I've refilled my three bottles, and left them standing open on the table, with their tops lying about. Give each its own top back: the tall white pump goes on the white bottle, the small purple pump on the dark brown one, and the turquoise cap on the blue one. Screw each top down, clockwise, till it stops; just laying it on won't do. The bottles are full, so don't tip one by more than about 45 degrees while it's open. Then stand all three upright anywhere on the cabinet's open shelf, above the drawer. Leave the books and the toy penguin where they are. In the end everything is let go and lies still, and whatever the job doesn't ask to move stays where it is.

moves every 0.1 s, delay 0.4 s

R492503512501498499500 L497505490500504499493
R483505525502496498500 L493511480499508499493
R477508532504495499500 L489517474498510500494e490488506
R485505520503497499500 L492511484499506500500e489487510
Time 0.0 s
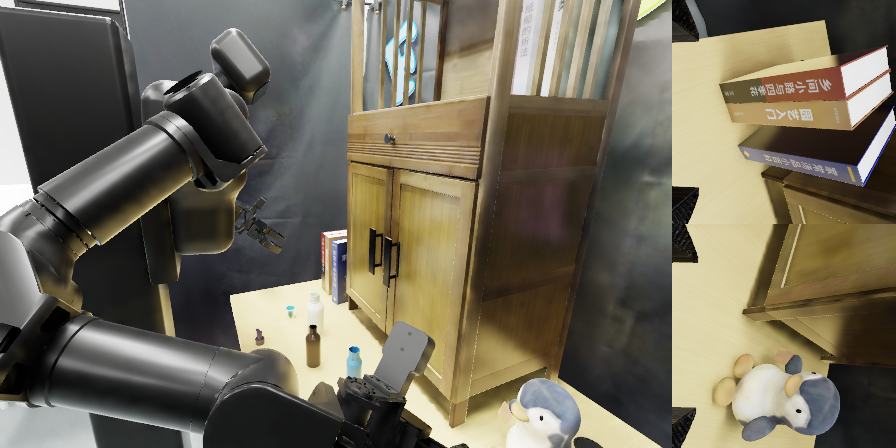C516 R537613352557559556569502428105e421540322 L451614557580560503504499400105e357551484

R486505520502496499493 L492511484499506500491
R482506526502495499493 L492513478499508499492
R477509532503495499494 L490517474498510500494
R485505521503497499500 L493511484498506500500e495493509
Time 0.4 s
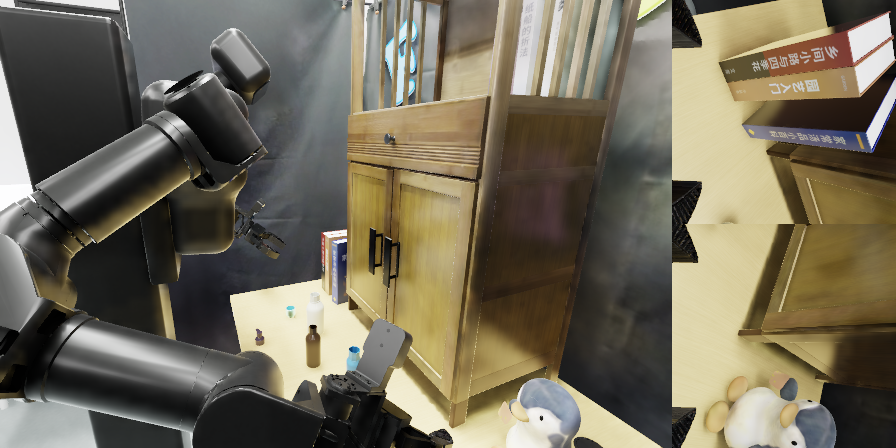C516 R531615361556556561573503432105e418540324 L449617549581558494493499400098e355549485

R486505520503497499495e498497498 L493510485499506500492e495492510
R482506525502495498500e499496498 L491513479499509500492
R476509531503494499500 L489516473498510499494
R485506519502497500500 L493510484499506499500
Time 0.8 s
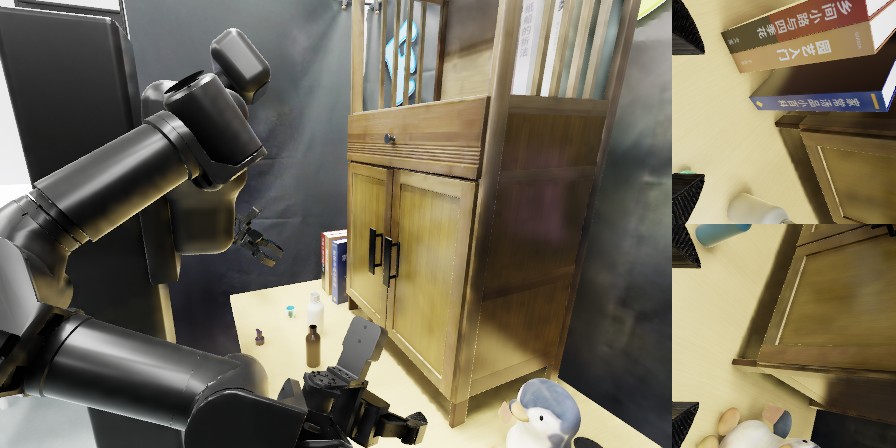C516 R524617370553553566577503436098e416540326 L447621542581557484483497402091e354548487

R486506519502497500495 L494510485499506500492
R483506525503496498500 L494512480499508499493e501500508
R478508532504495498500e500501500 L492515475499510499494e503501508
R486506520502497499500e504498495 L494510484499506500500
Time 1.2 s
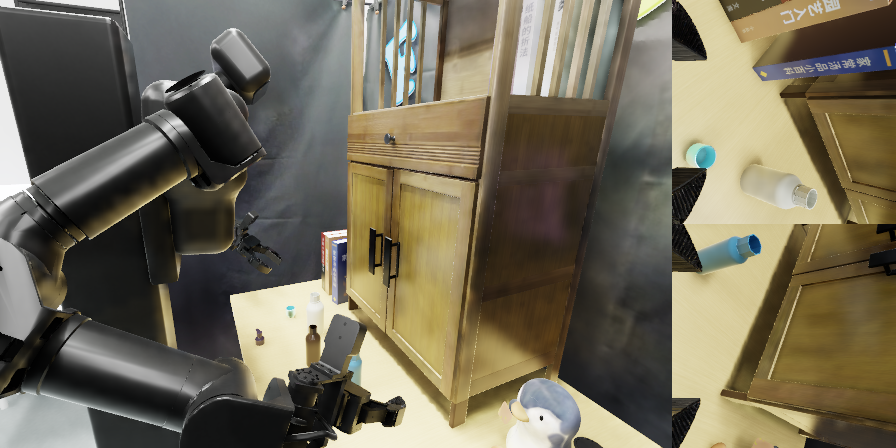C516 R517619379550550571581504441095e414540327 L444626534579555475472496404084e353546490

R485507519502496500500 L494509484499506499500
R481508525503495499500 L493511480499508498500
R478509531503495498500 L491515475498509498500
R487505520502497499500 L495510485499506499500
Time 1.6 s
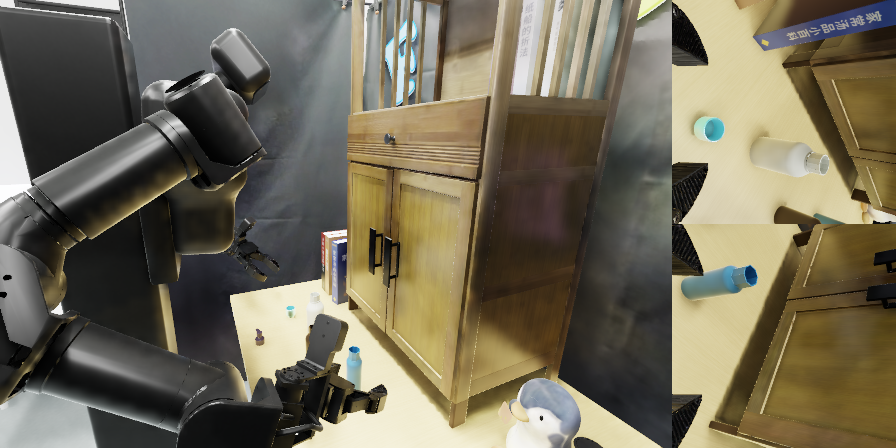C516 R511621388547546575584503446091e414541328 L442630526577554466462496408077e354547491

R488506519503498499500e505503499 L495510485499506498500
R484508525503496498500e507506500 L493511480499508497500
R477511532503494499500 L491515475498509497500
R487506520502497499500 L495509485498506498500
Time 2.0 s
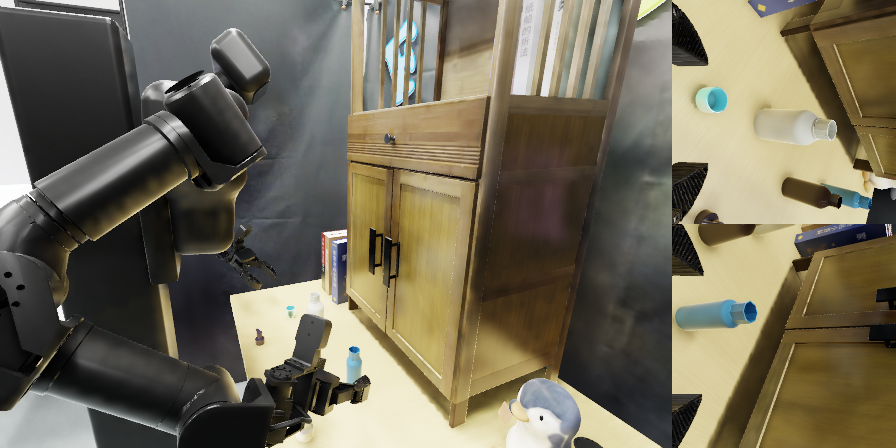C516 R504624396543543579587503451091e414542329 L439634519575552458453496412077e356549492

R488506519503498498500 L495509485498506499500
R484508525503497498500e507509504 L494511481499508497500
R479511531504495498500e509511505 L492515475498509497500
R486506520502496499500 L496510485498505498500
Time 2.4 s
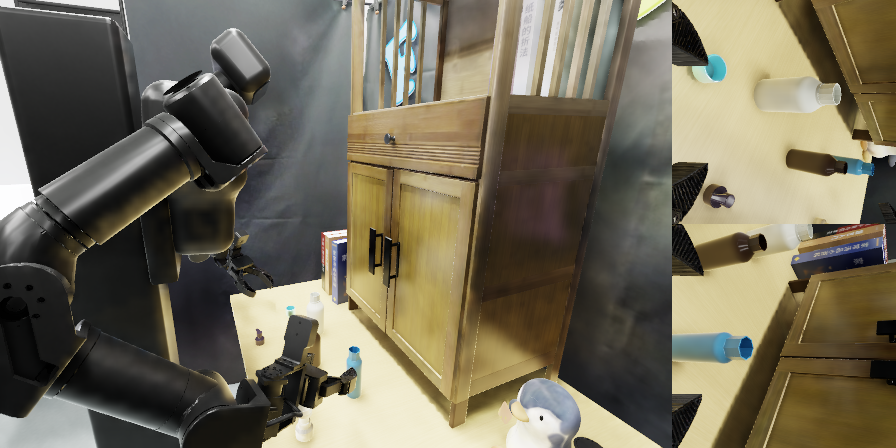C516 R497627406540539583590503456091e416545330 L437639510571548449443496418077e361553494

R487507519502497499500 L496509485499505498500
R483507526503496498500 L493511480499508497500
R481509529504496498500e510513508 L492513476498509498500
R488506519503498499500e511508501 L496509485498505499500
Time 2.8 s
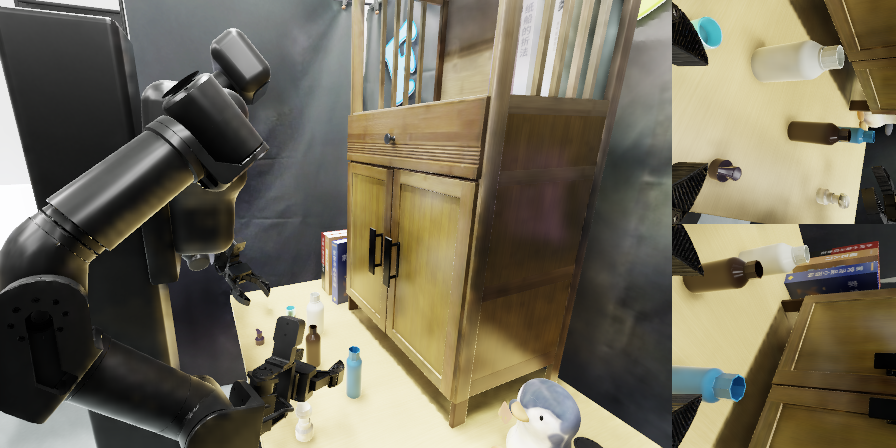C516 R490630415536534587592502460091e417549333 L434643503567544441435497424077e366557496

R489506516502497499500 L497508488499504498500
R489505516501497499500 L496507488499505498500
R491505515501498499500 L497507488499504499500
R493503512502498499500 L498506491499503499500
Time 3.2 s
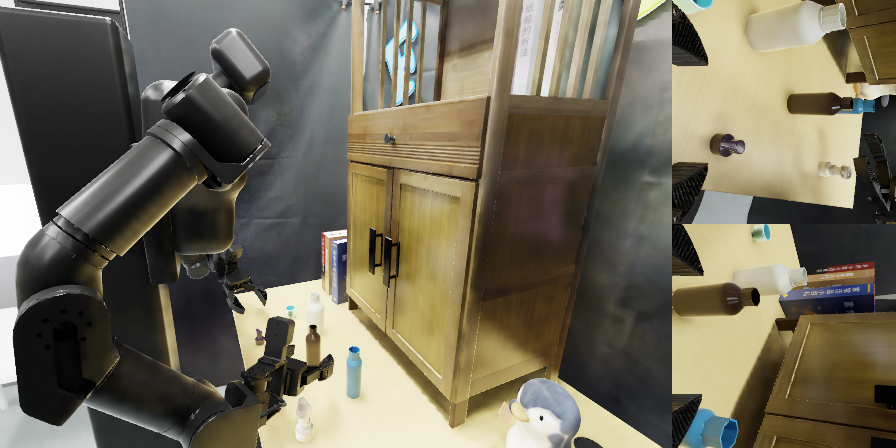C516 R484633424534530589593502464091e419552336 L432647496563541434428498431077e372561497

R494503510e510505499 L498505491499503499500
R495502508e510503496 L500503494
R494502507501498499500 L499503495499502499500
R495502506 L498503495e515505505
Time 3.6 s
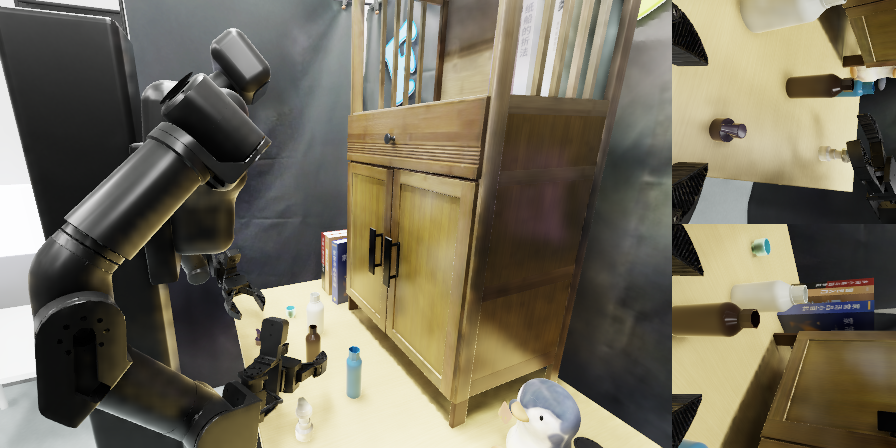C516 R480634429531528591595501468091e421555337 L430649491559539430424499435077e379564499

R497502505 L502503496500501500500e512503504
R497501506 L500502496500502500500
R497501506501499500500e507503498 L497502496e518504505
R498500504e507502497
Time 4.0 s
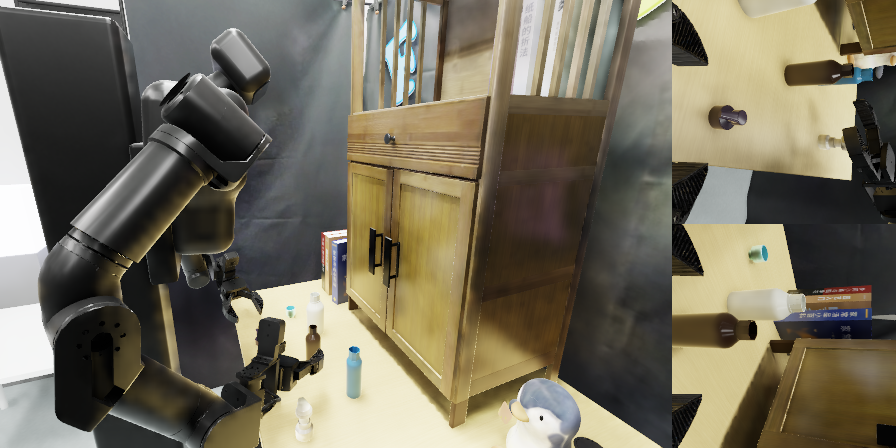C516 R478635431530527592595500469091e424556338 L430650489558537428422500437077e384566500

Le509502502
Le507501502
Le506501501
hold
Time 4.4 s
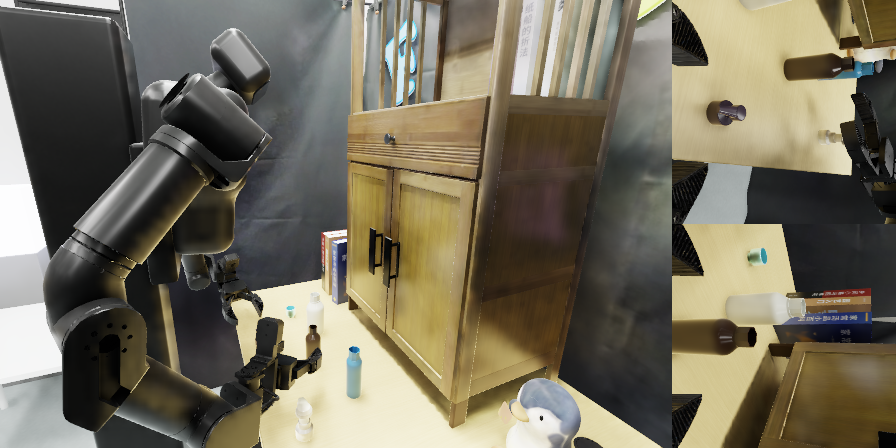C516 R477636433529526592595500470091e424557338 L429651487557537427421500439077e388567502

hold
hold
hold
R503508508500504500500 L506503493
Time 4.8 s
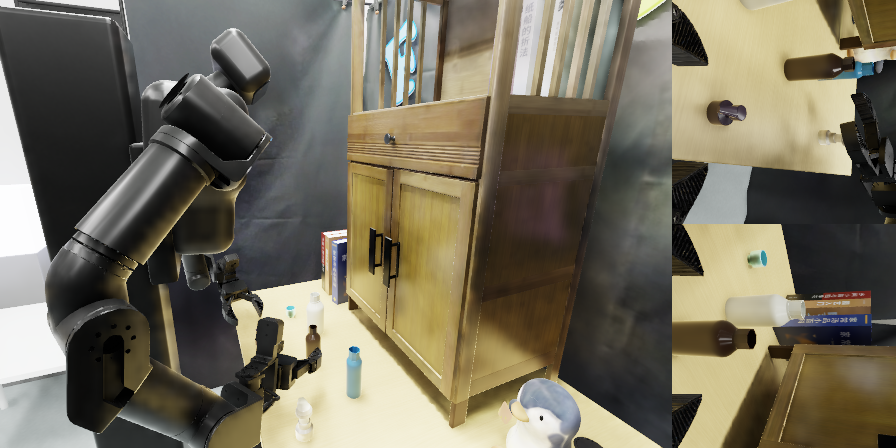C516 R477636434529526592595500470091e425557338 L429651487557537427421500439077e389567502

R505515515500507500500 L511506486
R504518521500508500500 L513507483e510504496
R506518521500509500500 L511507484e509504497
R507517522500508500500e513514519 L512507485e509503497
R507515522501506500500e518514516 L512507484e509503499
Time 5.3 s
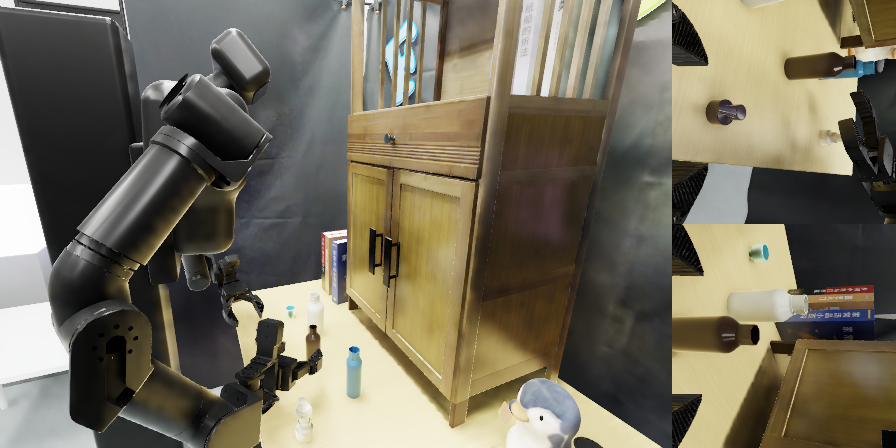C516 R478639436534526591594500465091e425559341 L432652485557537427421500439077e389568501

R508512524 L512508483e511503499
R510509525 L510508481e515504501
R511505521 L510507485e515504502
R508504515e516506502 L508505488e515503505
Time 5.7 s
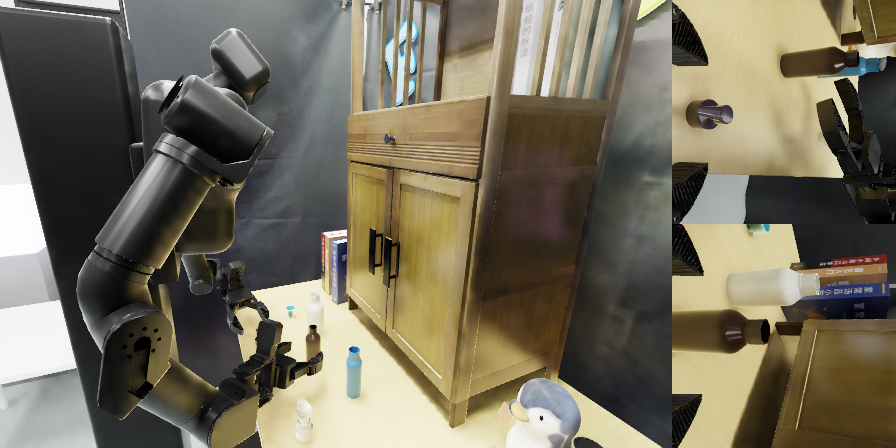C516 R480646444544526586589500454091e427564351 L437655479557537427421500438077e389569498

R505503509e515503496 L505503493e512502506
R500502507 L502502494e511501506
R499501503499500500460 L500502497500501500460e511501507
R499501501499500501460 L500501499500501500460e510501507
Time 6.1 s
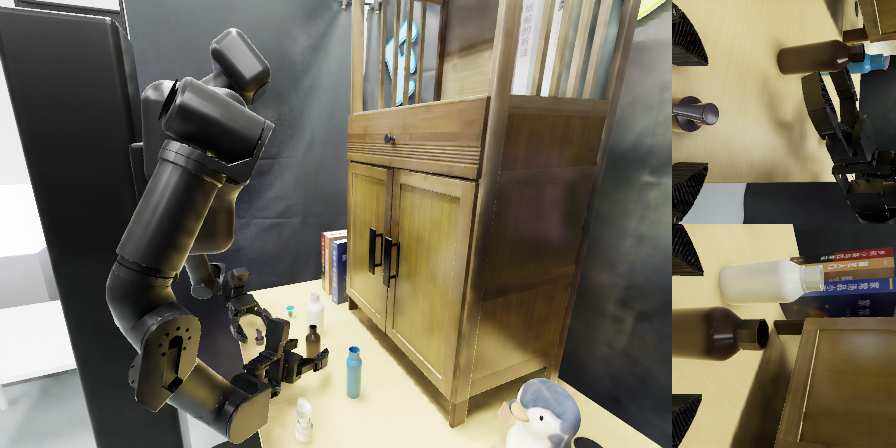C516 R484648452545525585588500453091e432568356 L441658473557538427421500438077e391570496

R499499501500500500460 L500500501500500500460e507500506
R499500500500500500460 L500500501500500500460e504500504
R499500500500500500460 L499500501500500500462e504500504
R500500500500500500460 L499500501500500500472
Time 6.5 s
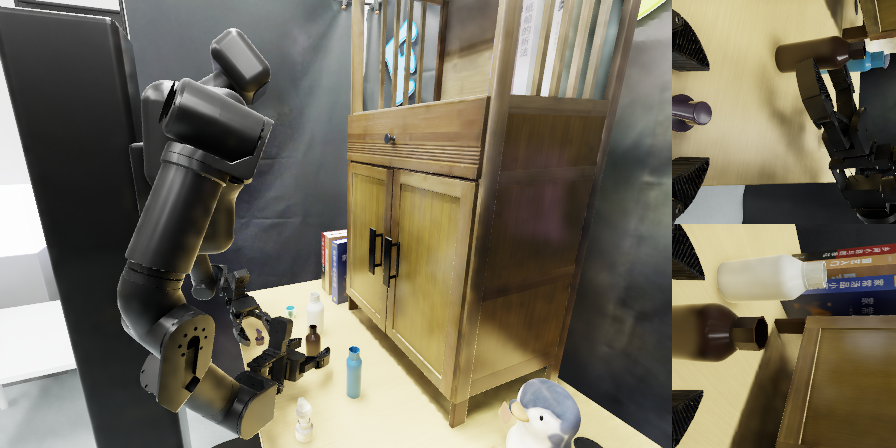C516 R484649453544526586589500454067e435569356 L442659471556537426421500439050e392570497

R500500500500500500460 L500500500500500500472
R500500500500500500460 L500500500500500500472
R500500500500500500460
R500485500 L500485500
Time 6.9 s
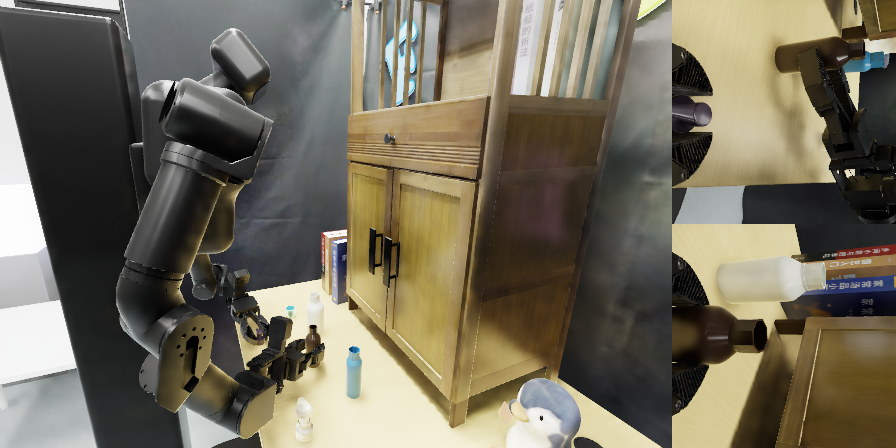C516 R484649453544526586589500454043e435568355 L442659471557537426421500439029e392570497

R500470500 L500470500
R500459500e489483465 L497457498e425471481
R499459500e493484467 L496453498e437467492
R497473502 L494471495
R497488503 L497490495
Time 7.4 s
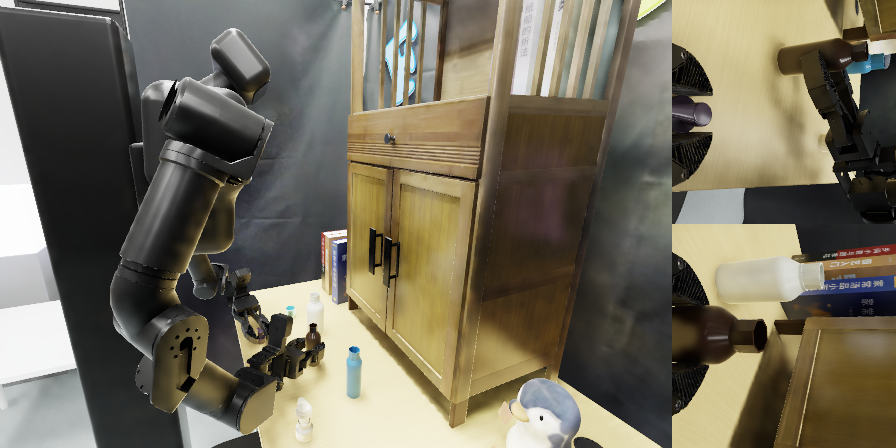C516 R484646453544527586589500454043e433567353 L443657472556538426421500439029e387568495

hold
hold
hold
hold
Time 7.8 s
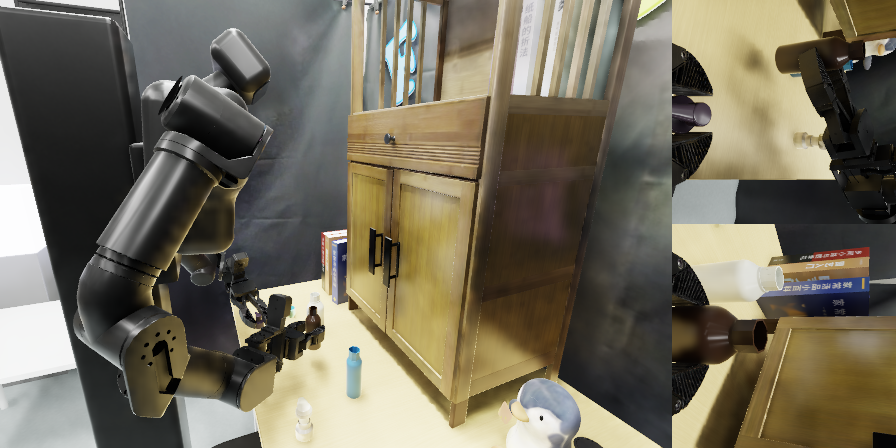C516 R484634453544526586589500454043e430562342 L442644471557537426421500439029e367560489

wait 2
R506494498500501500490 L510490495500499500490
R512489495500503500490 L520480490500498500490
R516486494501504500490 L523475487500498499490
R515486493500503500490 L523475488500497500490
R515486493500503499490 L524475488e486488499
R515486494500503499490 L524474488501498499490e487488504
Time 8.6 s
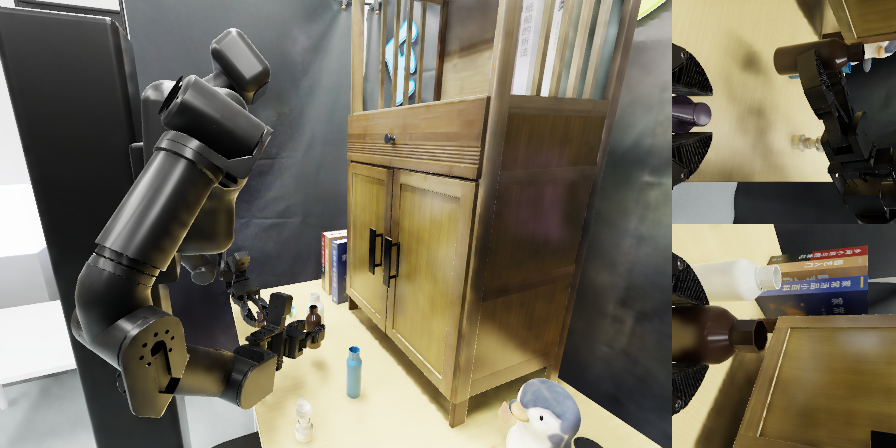C516 R486632453545526585588500453043e430561342 L445641470557537427421500438029e365558488

R515487494500504500490 L522474485501499499490
R516486493500504500490 L522474484500498500490
R516486494500503500490 L523474486
R516487494500503500490 L523474486500498500490e495495503
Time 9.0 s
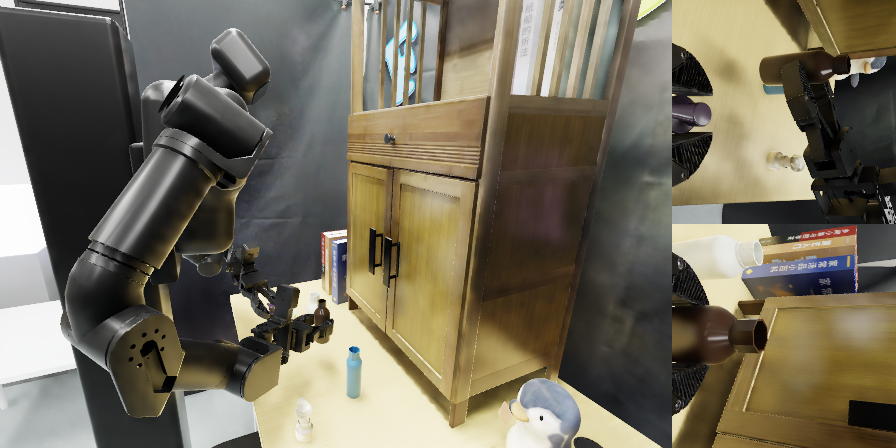C516 R492626451550525583586500449043e429559338 L456630466561538430424500434029e360554484

R516486493500503499490 L524474486500498499490e496495507
R515486493500503499490 L522475484500499499490
R516486493500504500490 L524475485500498500490
R516486494500504500490 L525474486500497500490
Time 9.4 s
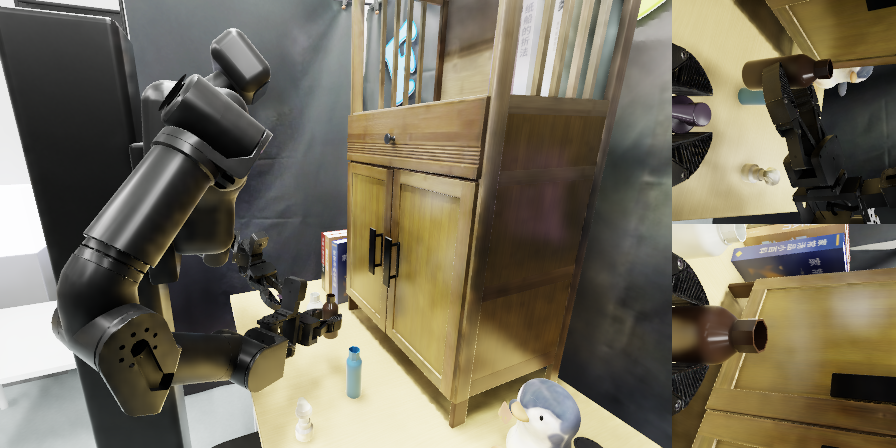C516 R499621449554525581583500445043e429558336 L466621462563539433427500432029e358552483

R515486494500503499490 L525473486e503502505
R515486493500503499490 L525473486500498499490e505504510
R516487493500503500490 L525473486500499499490
R516486494500503500490 L524473486500498499490
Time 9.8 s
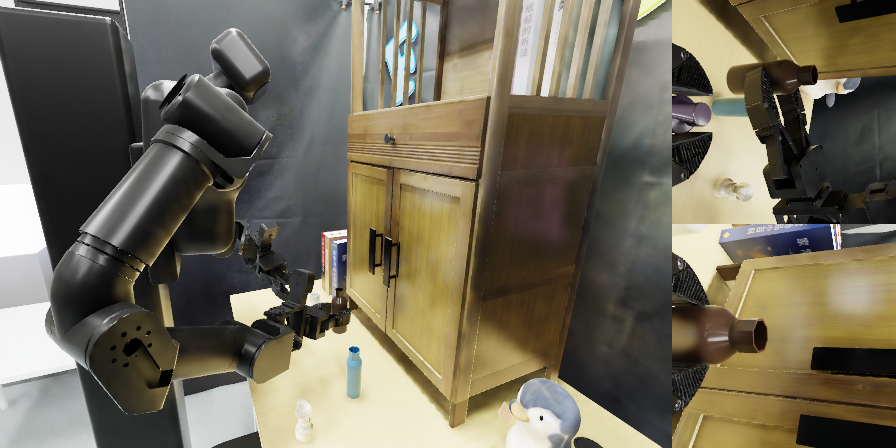C516 R505615447558525578580500440043e429556334 L475611456565539435429499429029e357552483

R516486494500504499490 L526473487
R516486493500504499490 L526472486500498499490e514512505
R515487493500503500490 L526472486500498499490e516513508
R510491496 L524472485500498499490
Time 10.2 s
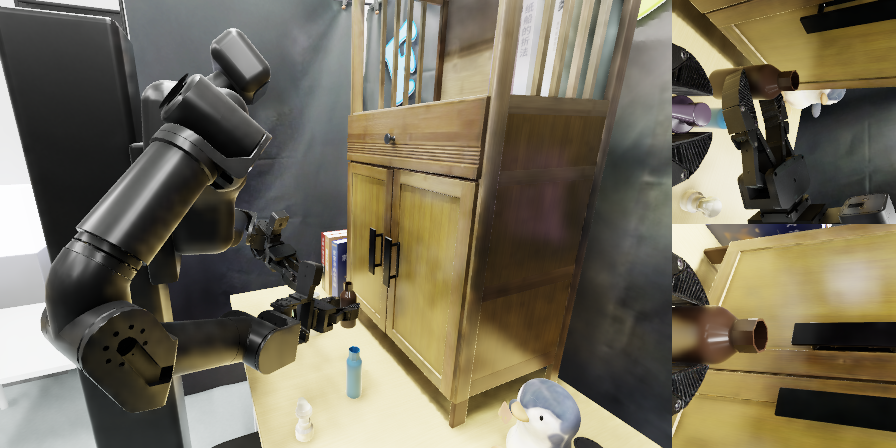C516 R511610444561525575578500437043e429556333 L485602452567539437432499427029e360554484

R504496498 L526472486
L526471486500498498490e526517503
L527472486500498498490e530518506
L525474485500499499490
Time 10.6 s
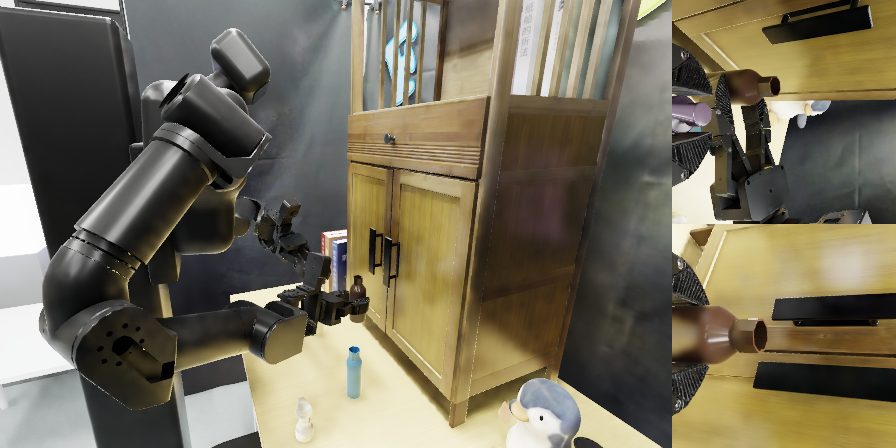C516 R516605443564524573575500434043e429555332 L495592447569540440435499424029e366559484

L524476488500498499490
L516482491
L514494492e518507508
L514502493e518506510
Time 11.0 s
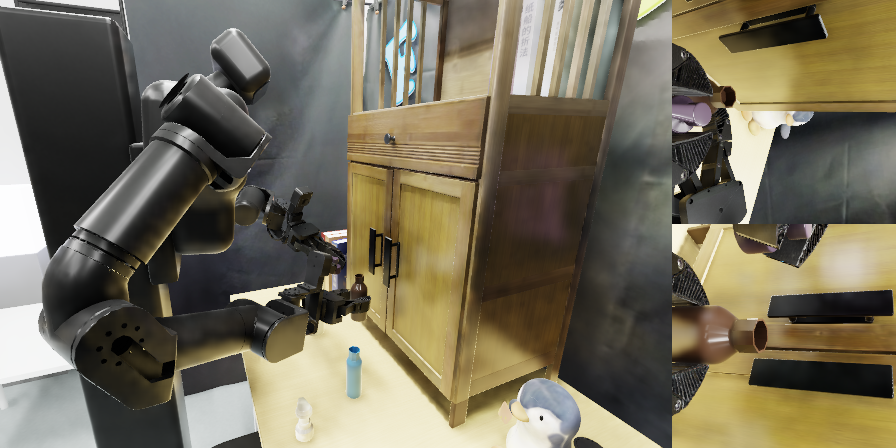C516 R516605443564525573575500434043e429555332 L505583443571540442437499422029e376565484

L513505494
L511503494
L509503495500499500490
L508502496e510502508
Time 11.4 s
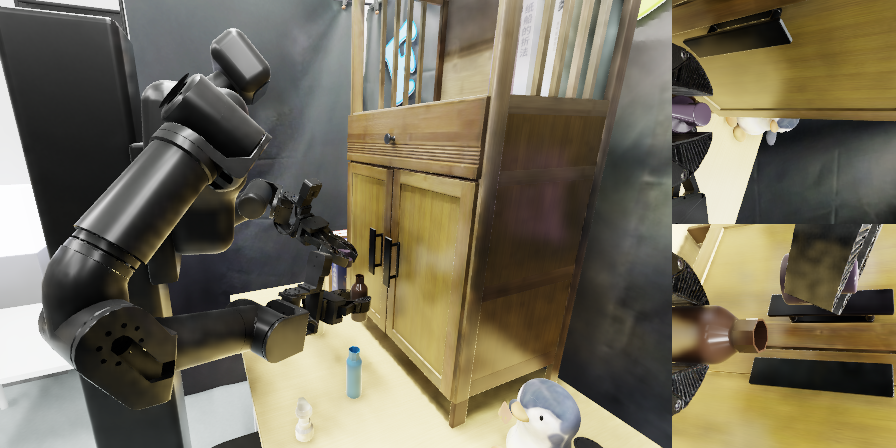C516 R516605442564525573575500434043e429555332 L511579440572539443438500421029e384569484

L506502496e510502512
L506502497
L506502497
L506502497
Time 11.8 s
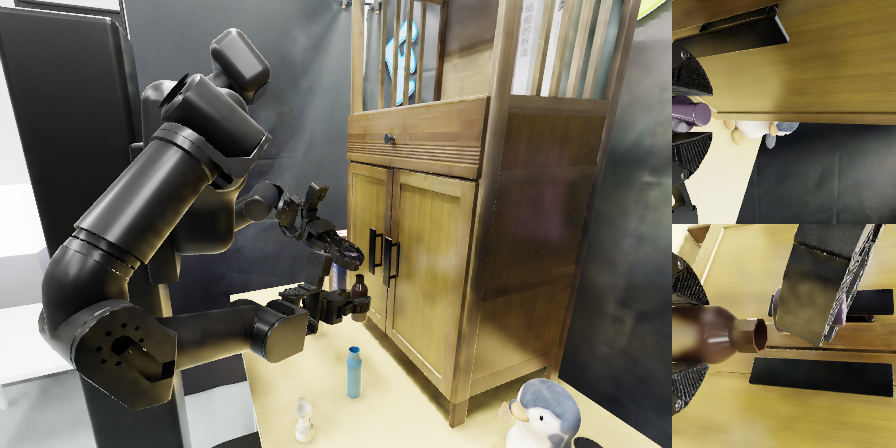C516 R516605442564525573575500434043e429555332 L515580438573539444439499421029e389571486

L504501498
L502501498e504500508
Le503500508
hold
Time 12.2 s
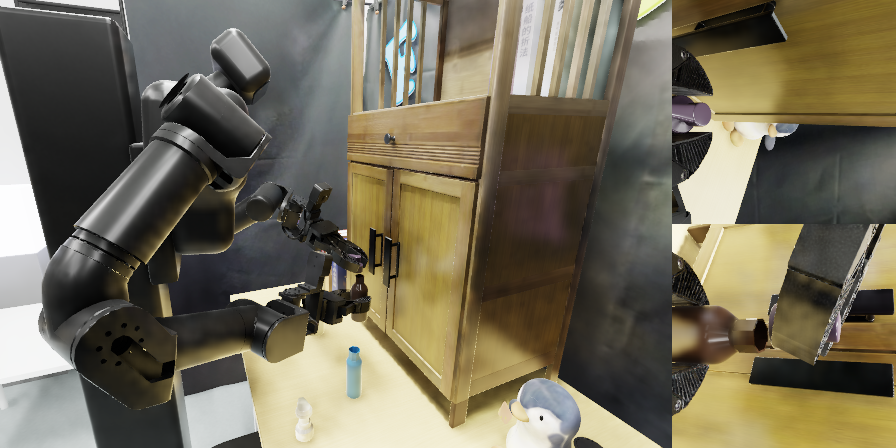C516 R516605442564525573575500434043e429555332 L517581437573539444439500421029e391571488

hold
hold
hold
hold
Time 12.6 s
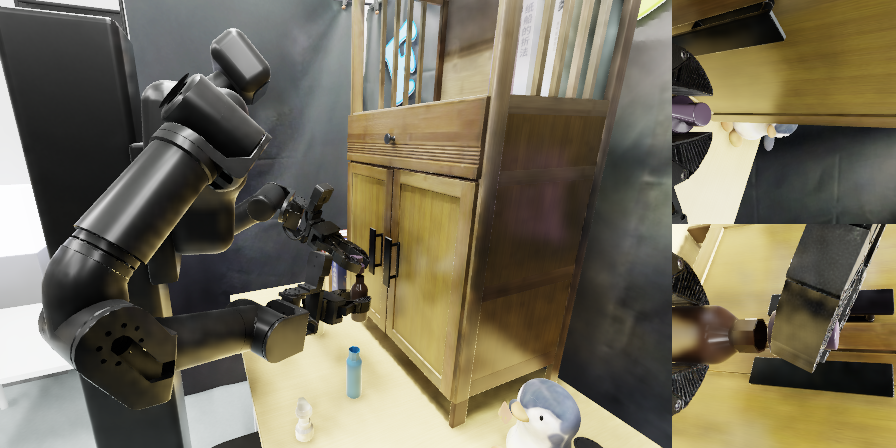C516 R516605442564525573575500434043e429555332 L517581437573539444439500421029e392571489

L502502500
L503505501500500499490
L502509500
L501514501
L500516502e497498510
L499517503e497497512
R499500502 L499510502
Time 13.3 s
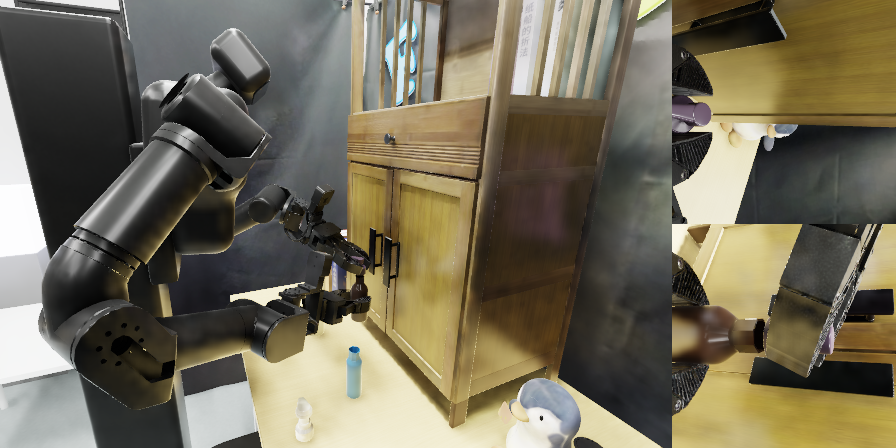C516 R516605442564525573575500434043e429555332 L518583436573538443439501421029e392571490

L500504501
R493500499500493500490 L494502498501504500490
R487500497500486500490 L488501496501508500490
R491499497500490499490 L491500497500506500490
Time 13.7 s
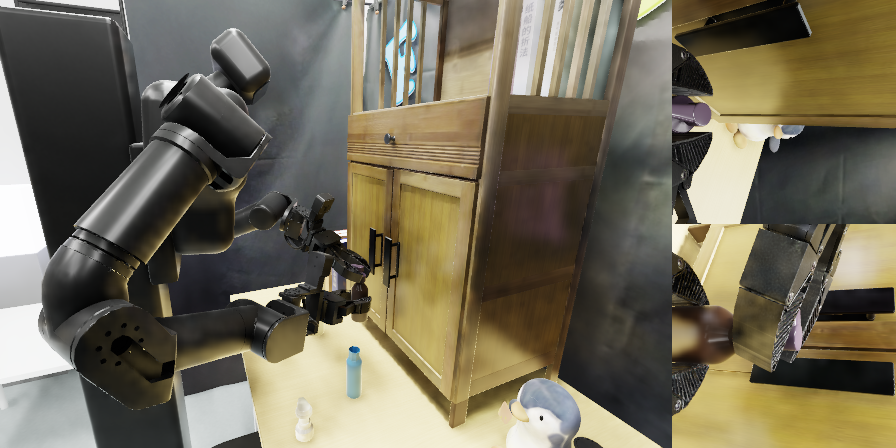C516 R516605442564525573575500434043e430554331 L518588437573538443439500421029e391570493

R492499498500492499490 L492500498500505500490
R490500498500490500490 L491500497500507500490
R490500497500490500490 L491500497500507500490
R495499498500495500490 L495500499500504500490
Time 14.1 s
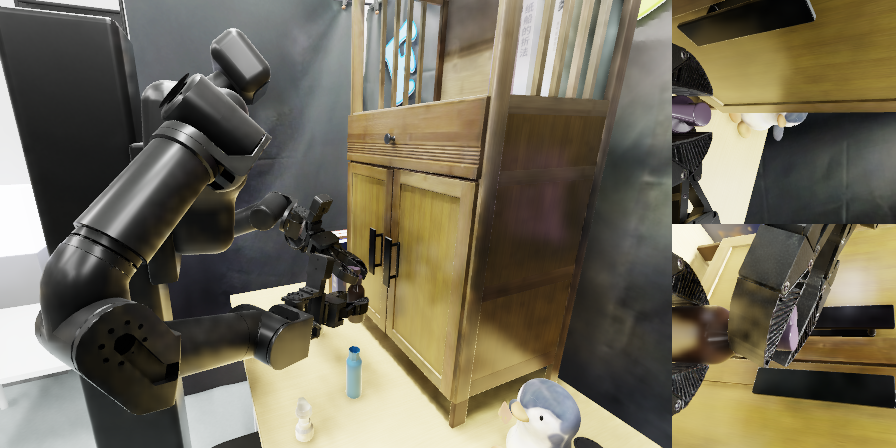C516 R513605441555525580582500443043e433553327 L515588435569539439433501426029e391570496

R496500499500495500490 L496500499500503500490
R495500499500494500490 L495500498500503500490
R494500498500494500490 L495500498500504500490
R494499498500494500490 L495500498500504500490
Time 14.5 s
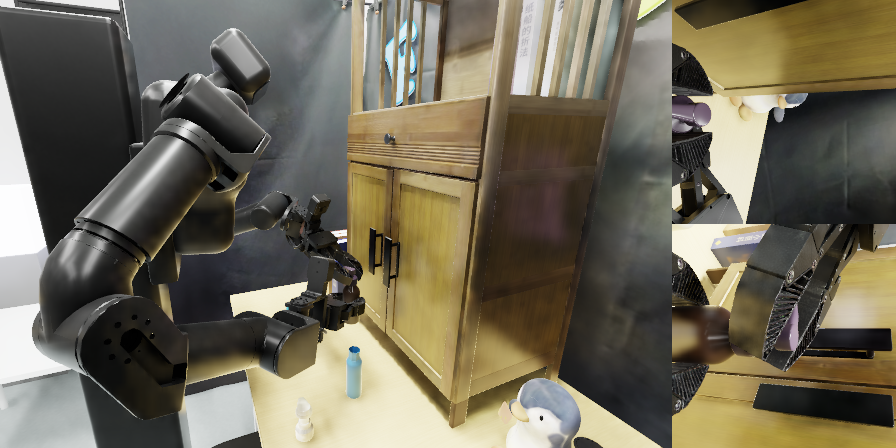C516 R510605440546525585588500453043e437551324 L512588434564539433427501431029e391569499

R494499498500493500490 L495500498500504500490
R496500499500495499490 L496500499
hold
hold
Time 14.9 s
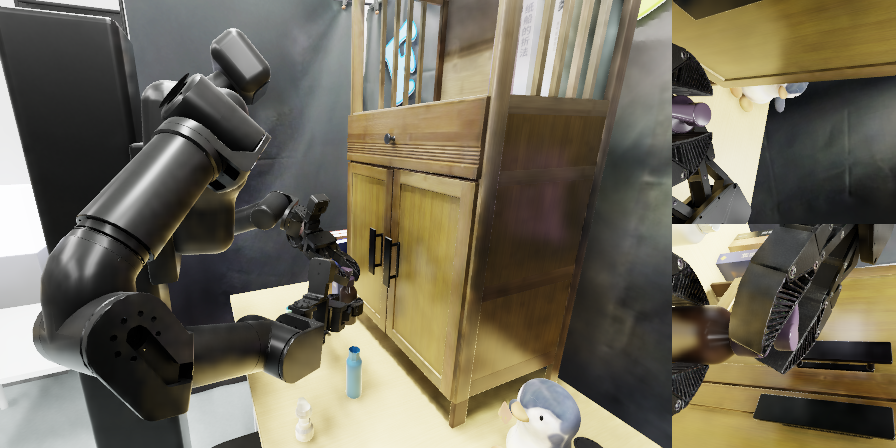C516 R508605439539525589592500460043e439549322 L510588433560539430424500435029e391568501

hold
hold
R492500498500492500490 L493500498500506499490
R484500496500484500490 L485500495500511499490
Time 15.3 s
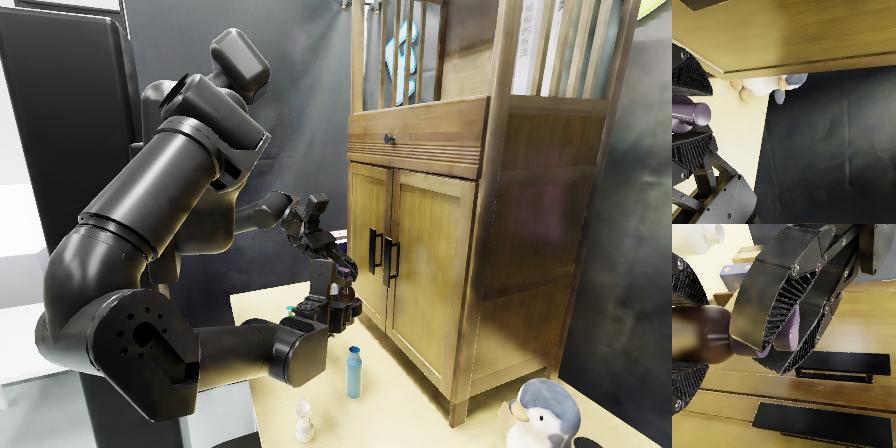C516 R507605439535525590593499464043e441548320 L509588432558539429422500437029e391568502

R482500494500481500490 L483500494500513500490
R483500494500481500490 L484500493500512500490
R483500494500481499490 L484500493500512500490
R483500494500481499490 L483500493500512500490
R483500494500481500490 L483500494500513500490
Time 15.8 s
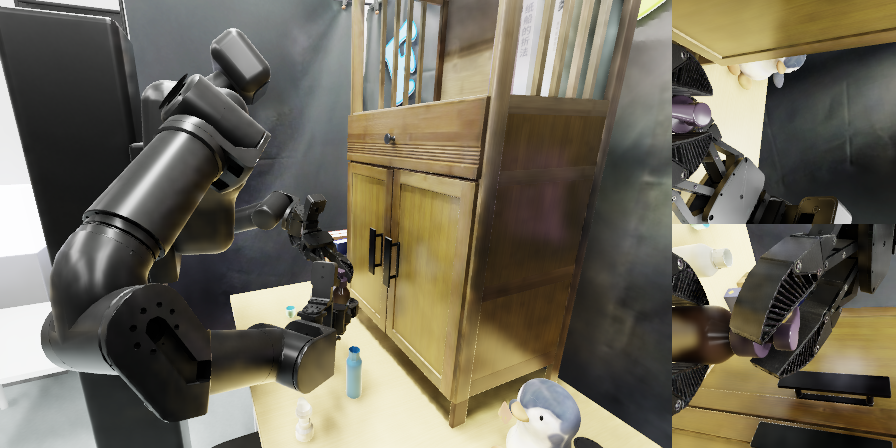C516 R501605438518525595598500482043e447547318 L504588431549539422415501447029e392567506

R483500494499481500490 L483501494500513500490
R483500494499481499490 L483501494501513500490
R483501493500481499490 L482501494501513500490
R483501493500482500490e514507508 L483500494500512499490
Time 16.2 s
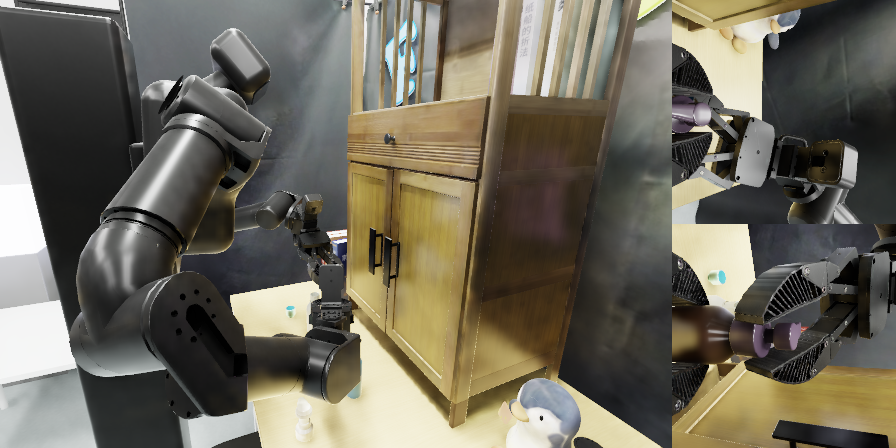C516 R494605435491524597600500509043e456546317 L497588427534539414407500463029e395566511

R484501493500482500490 L483501495500512499490
R484501493500481500490 L483501495501513500490
R484501493500481500490 L483501496501513500490
R491501497500489500490 L491500497500507500490
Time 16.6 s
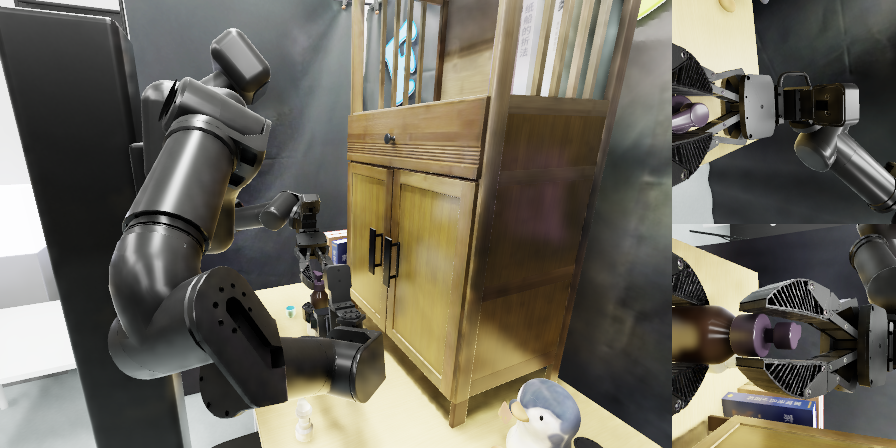C516 R486605432465525590593500536043e463547318 L489588424518538409402501481029e399565514

R497501500500497500490 L498501499
L499500499500501500540
L499500499500501500540
L500500500500500500539
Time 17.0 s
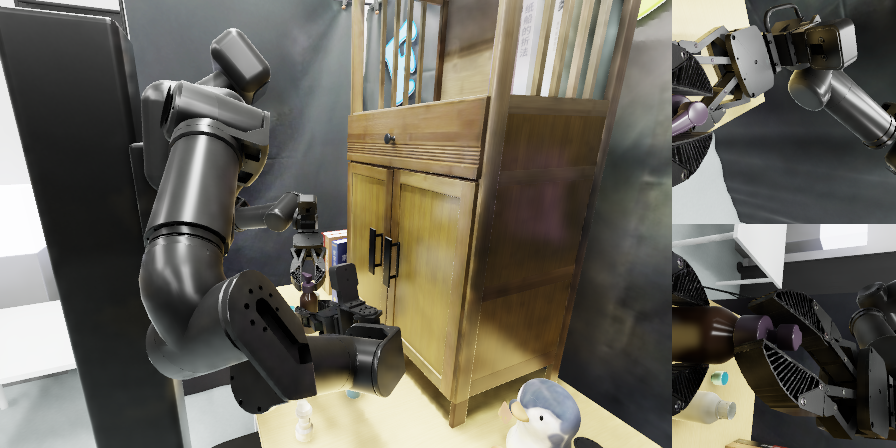C516 R481605429446524581583500555044e468549321 L483588422505539408400501495029e402564516

L500500500500500500521
L500499500500500500508
hold
hold
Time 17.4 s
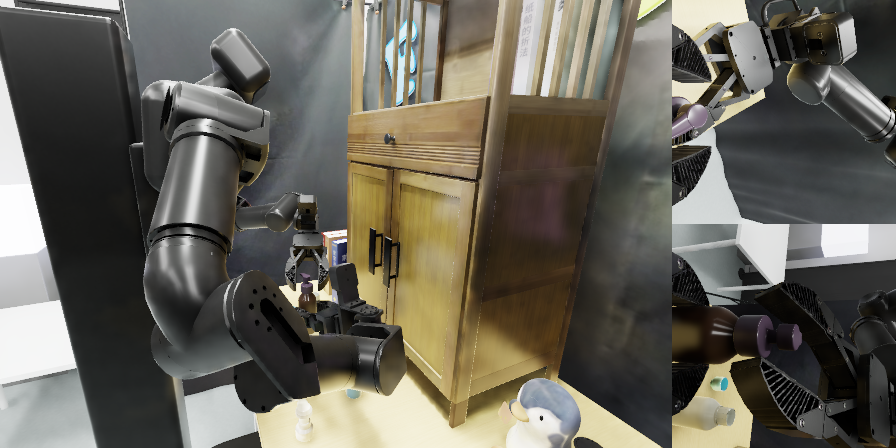C516 R480605429445525580582500557043e468550322 L483589422504539408400501496064e402564516

hold
hold
L500495510
L500491521
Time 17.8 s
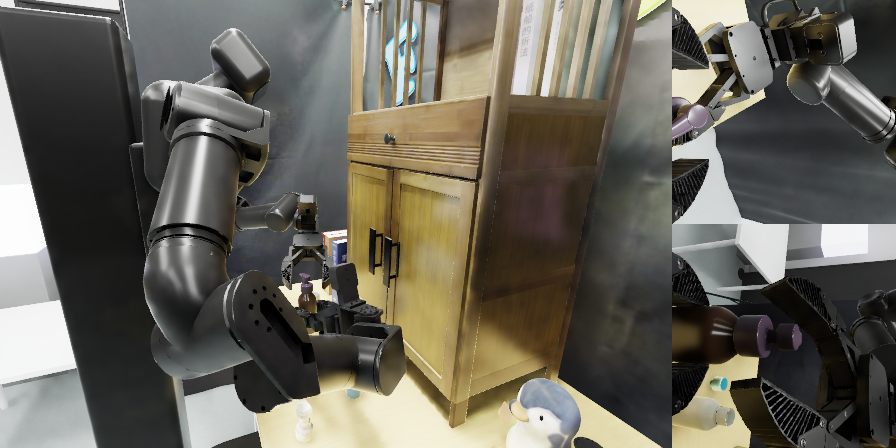C516 R480605429445524580582500557043e468550322 L483588422504539408400501496072e402564517

L501490527
L501490527
L501494516
L499497515
L496497515
L497498518e491495504
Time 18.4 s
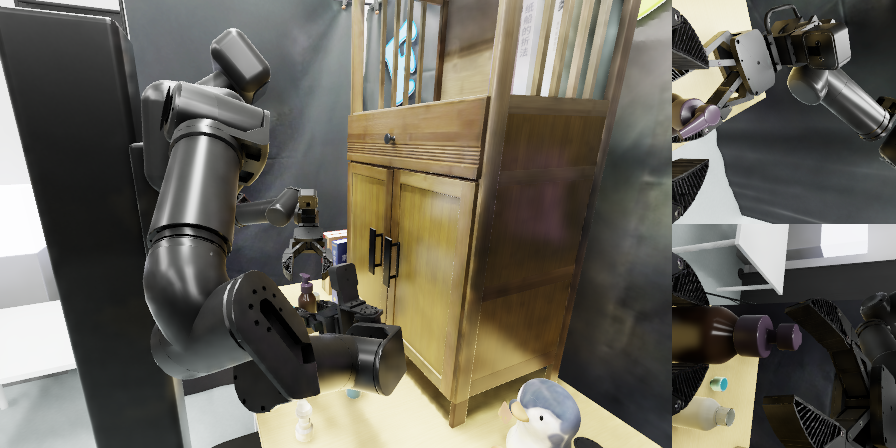C516 R480605429445524580582500557043e468550322 L482585430503539408400500497072e401562520

L498499510e494499500
L498500508
L497500508
L497500509
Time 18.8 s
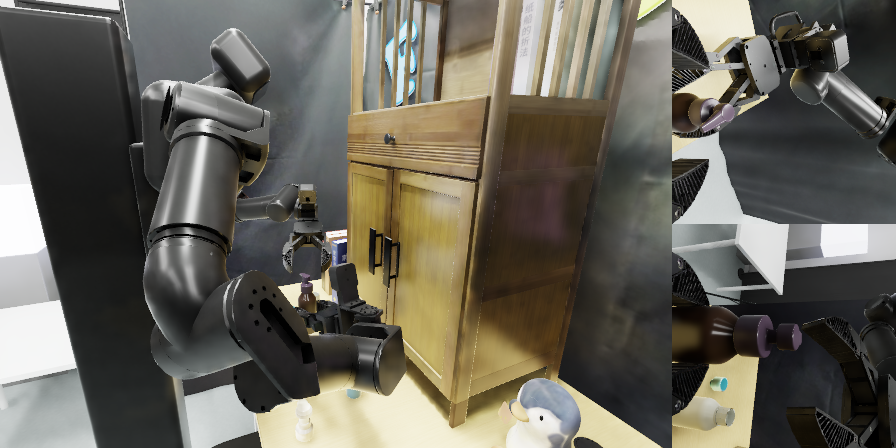C516 R480605429445524580582500557043e468550322 L481583437503539408400501497072e398559523

L498500507
L498500507
L497500507
L497501507
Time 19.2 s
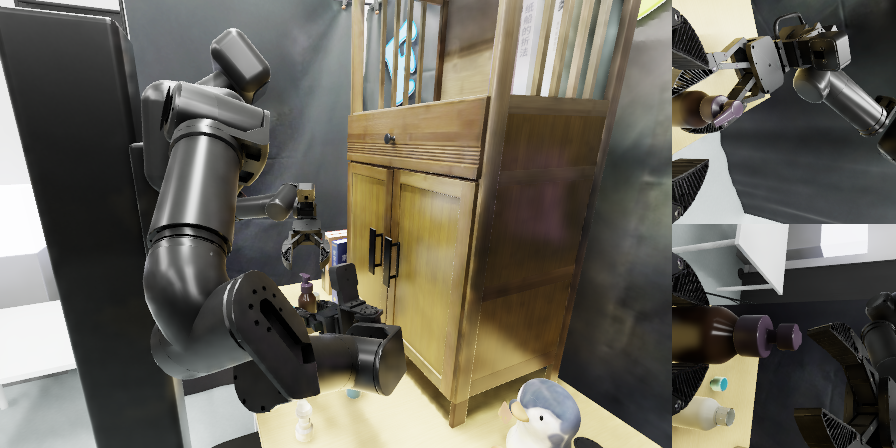C516 R480605429445524580582500557043e468550322 L480583440504539408400501496072e396558524

L498501506
L499501503
hold
hold
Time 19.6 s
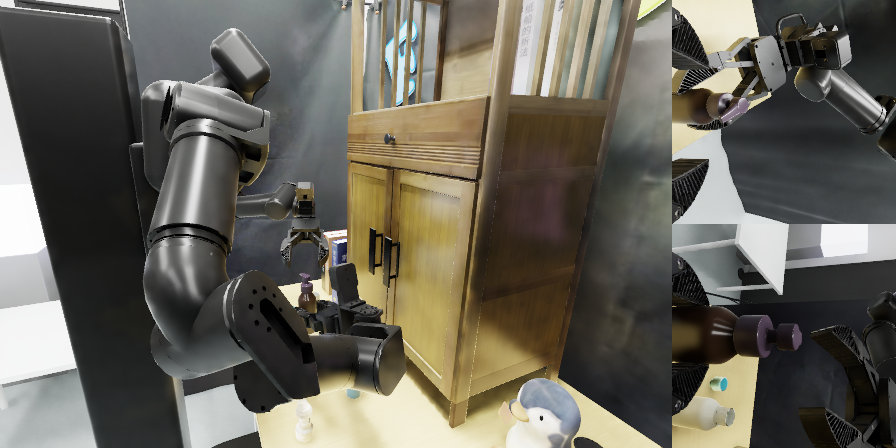C516 R480605429445524580582500557043e468550322 L479583442504539408400501496072e395557525

hold
R507479502
R515458505500502500490
R520447506501502498490
R517448505500502498490
R517448505500502499490
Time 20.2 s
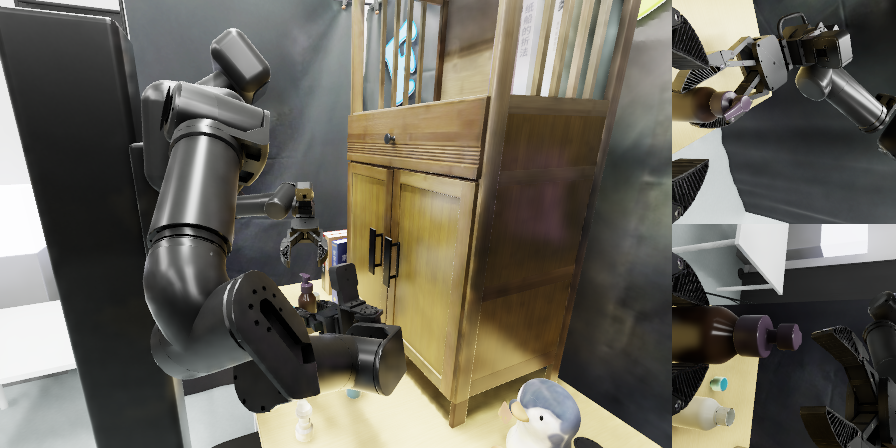C516 R480603429445524580583501556043e469548320 L479583443504539408400501496072e394556525

R516448505500501499490e512477488
R517449505501501499490e511479491
R518448506501502499490
R518449506500503498490
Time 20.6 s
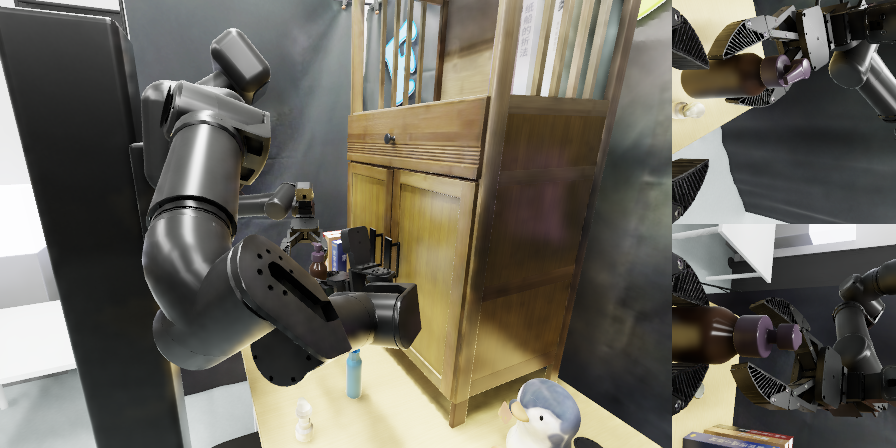C516 R488584432449524583585500553043e474540315 L479583443504539408400501496072e394556525

R518448506500503498490
R516448505500504498490
R516448505500506498490
R514448504500508498490e498480493
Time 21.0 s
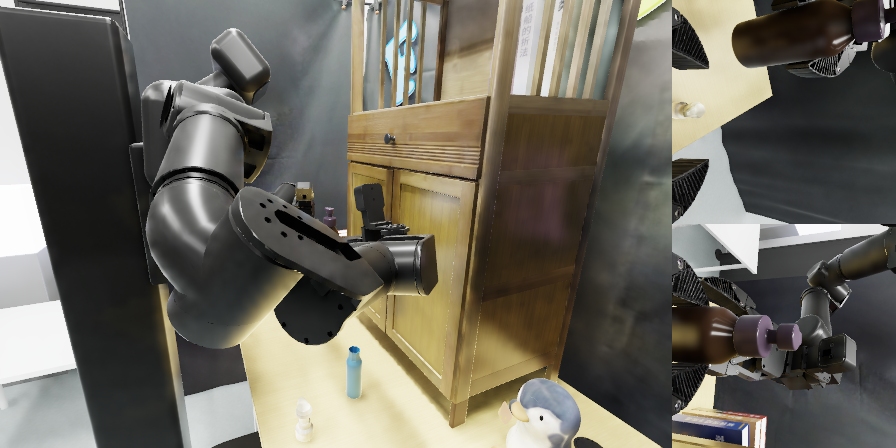C516 R495563435452522585587501550043e479530311 L479583443504539408400501496072e394556525

R513449504499509498490e493494496
R512446504500511499490
R513444505501512498490
R512445504500513497490
